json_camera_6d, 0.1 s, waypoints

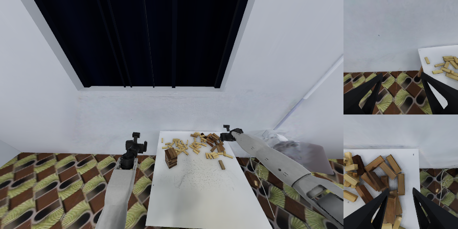R 467 216 869, 1 37 93, 100 2 -2, 54. L -238 198 696, -7 -18 98, 99 12 9, 89. Base. Camera 769, 0 -79 -61
{"right": {"position": [0.467, 0.216, 0.869], "rotation": [0.026, -0.927, 0.374, 1.000, 0.020, -0.019], "gripper": 0.054}, "left": {"position": [-0.238, 0.198, 0.696], "rotation": [0.135, -0.976, -0.171, 0.989, 0.121, 0.091], "gripper": 0.089}, "base": [0.000, 0.000, 0.000]}

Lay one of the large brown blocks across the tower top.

{"right": {"position": [0.469, 0.226, 0.877], "rotation": [0.024, -0.923, 0.384, 1.000, 0.017, -0.023], "gripper": 0.056}, "left": {"position": [-0.238, 0.198, 0.696], "rotation": [0.135, -0.976, -0.174, 0.989, 0.121, 0.089], "gripper": 0.089}, "base": [0.000, 0.000, 0.000]}
